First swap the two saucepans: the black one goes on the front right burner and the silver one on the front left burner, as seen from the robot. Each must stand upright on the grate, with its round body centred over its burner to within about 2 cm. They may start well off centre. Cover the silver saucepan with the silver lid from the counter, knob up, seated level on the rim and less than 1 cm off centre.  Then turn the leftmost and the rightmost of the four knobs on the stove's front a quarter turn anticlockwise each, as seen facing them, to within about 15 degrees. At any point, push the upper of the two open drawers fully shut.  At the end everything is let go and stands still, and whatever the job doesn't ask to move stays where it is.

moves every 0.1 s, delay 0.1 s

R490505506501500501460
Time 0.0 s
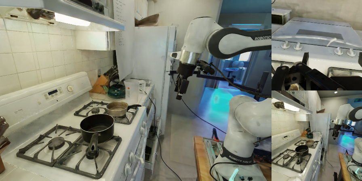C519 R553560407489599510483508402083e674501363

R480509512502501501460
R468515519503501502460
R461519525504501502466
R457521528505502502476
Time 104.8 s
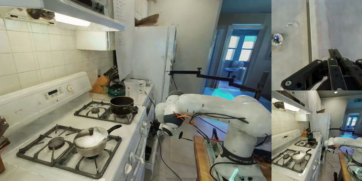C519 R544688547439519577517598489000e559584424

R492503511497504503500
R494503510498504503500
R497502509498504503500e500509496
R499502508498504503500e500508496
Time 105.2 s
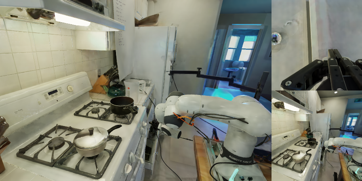C519 R542688548439519577517598490000e559585424

R500503506497504502500
R499502505497504502500
R498502504497504502500
R498501504497504502500
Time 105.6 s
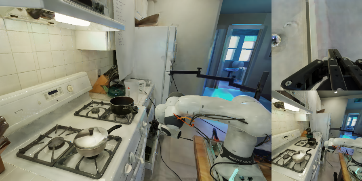C519 R543688548439519577517598489000e559586424

R498501504497504503500
R498501504497504503500
R498501504498504503500
R498501504498504502500
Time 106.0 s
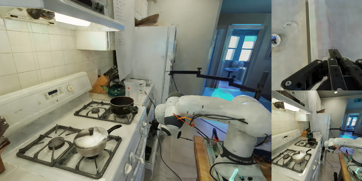C519 R543689548439519577517598489000e559586424

R499501504498504502500
R499501504498504502500
R499501504498504502500
R498500504498504502500
R498500504498503502500
R498500504498503502500
R498501504498504502500
R498501504498504502500
R498501504497504502500
R498501504497504502500
R498501504498504502500
R498501504498503502500
R499501504498503502500
R499501504498503502500
R498501503498503502500
R494500504498503503500
R490500505498504503500
R490500505498504503500
R489501506497504502500
R488501507497504502500
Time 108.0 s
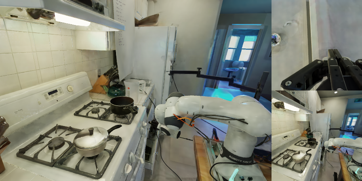C519 R541688549439519577516598489000e559586424

R491501506498504502500
R490501507498504502500
R490501507498504501500
R490501507498504501500
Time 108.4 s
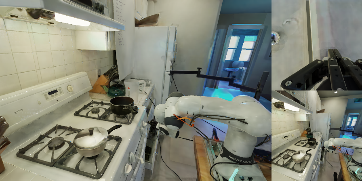C519 R539689549439519577516598488000e559586424

R486500507499503502500
R482499508499503502500
R482499507499502502500
R480499508499502502500
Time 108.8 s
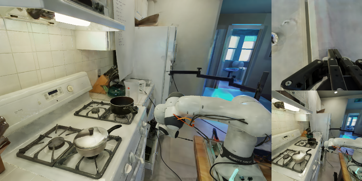C519 R538689550440520577517598487000e560586424

R478499508499502502500
R481499508500502502500
R480499508500502502500
R479499508500502502500
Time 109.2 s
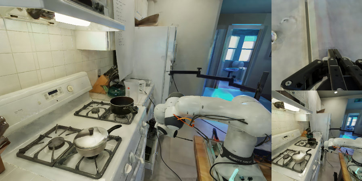C519 R536689550440520577516598487000e560586424

R482499507500503502500
R480499508500503502500
R479499508500503502500
R482499508
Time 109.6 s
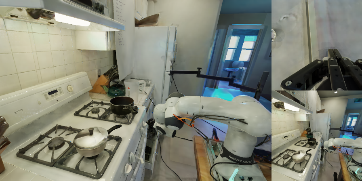C519 R533689551440520577516598487000e560587424

R480499508
R480499508
R482499507
R481499508
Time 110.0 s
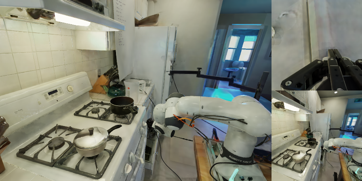C519 R530689552440520577516598487000e560587424

R480499508
R482499507
R481499508
R480499508
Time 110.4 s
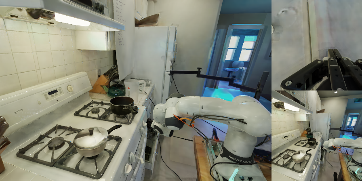C519 R528689553440520577516598488000e561588425

R482499507499502502500
R481499507499502502500
R480499508499502502500
R482499507
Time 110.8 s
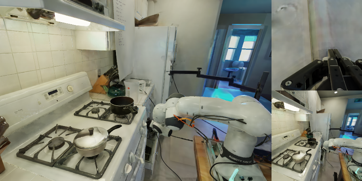C519 R525689553440520577516598487000e561588425

R478498507
R474498507
R473497506
R469496506
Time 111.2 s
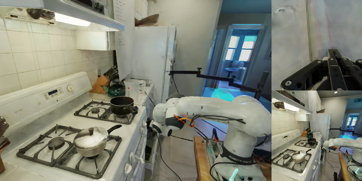C519 R526690555441521578517598487000e562589426

R465495505
R465494504501500503500
R500500500500500500500
R500500500
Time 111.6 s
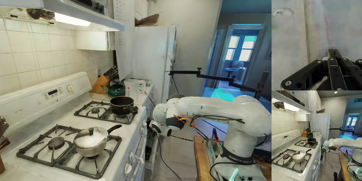C519 R526691556442522579518597486000e563589427

hold
hold
R498499500
R504497495499501501540
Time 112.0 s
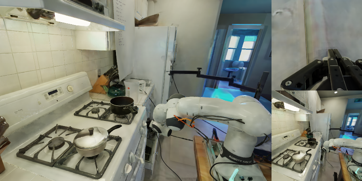C519 R527691555442522578519597487000e563590427

R511497491499501501540
R518496486499501501540
R521495483499501501540
R520493483498501502540
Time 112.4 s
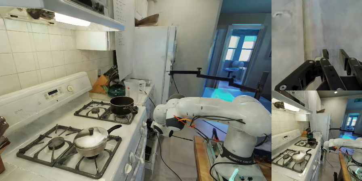C519 R531692553441522578520597488030e562589425

R515491486498502502540
R511489488498502503540
R508489490498502503534
R508489491498502503525
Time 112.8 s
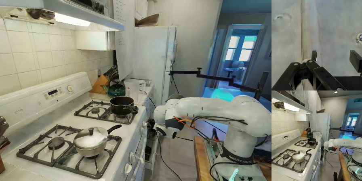C519 R535692550441522578520597488063e560589423

R508490491498503503516
R507491492498503503506
R506491493498503503500
R506491493498503503500
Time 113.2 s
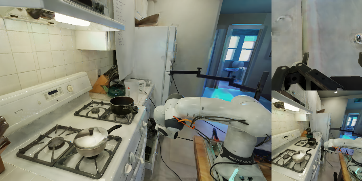C519 R538692548441522578521597488083e559588422

R504491494498503503500
R502492496498503504500
R500492497498502504500
R499493498498502504500
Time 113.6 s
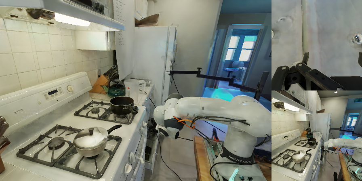C519 R539691547441522578521597488083e558587421

R499493498498503503500
R498493498498503503500
R498493498498503503500
R499494498498503503500
R499494498498503503500
R499494498498503503500
R499494498498503503500
R499494498498503503500
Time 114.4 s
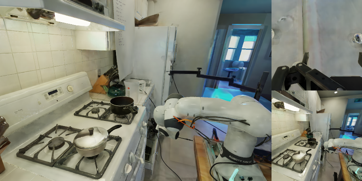C519 R539691547441522578520597488083e558587421

R499495498498503503500
R500496499498502502500
R501498500
R502500500
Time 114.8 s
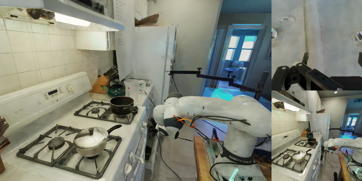C519 R539689547441521578518597487083e557586421

R502501500
hold
hold
hold
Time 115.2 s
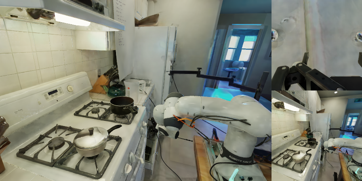C519 R539689546442522578518597486083e557585420

hold
hold
hold
hold
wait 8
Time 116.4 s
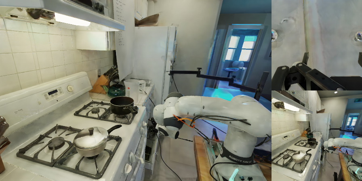C519 R539689546442522578518597486083e557585420

hold
hold
hold
hold
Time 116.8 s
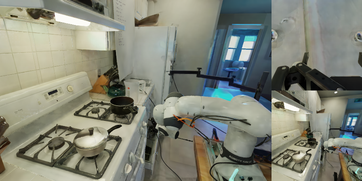C519 R539689546442522578518597486083e557585420

done
